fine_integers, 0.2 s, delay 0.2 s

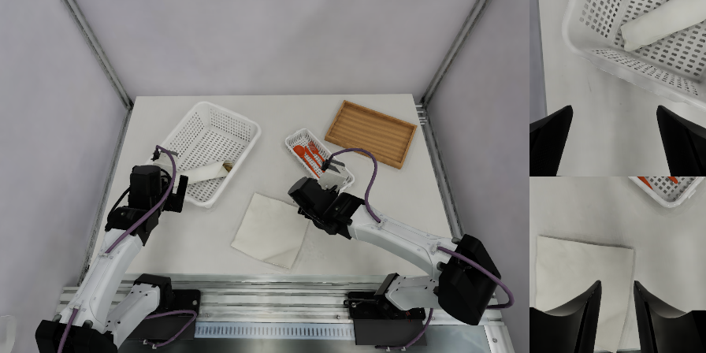R 250 -108 136, 68 -2 -73, -22 -96 -18, 32. L 273 318 167, 75 14 -64, -7 -95 -30, 85. Camera -129 -3 983, 48 3 -87, 2 -100 -3
24989,-10815,13606,-28086,4223,-11149,3231,27283,31839,16706,-26300,2780,-11832,8480

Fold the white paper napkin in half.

25286,-4932,13452,-27756,5376,-10939,3120,27284,31839,16707,-26300,2780,-11833,8480
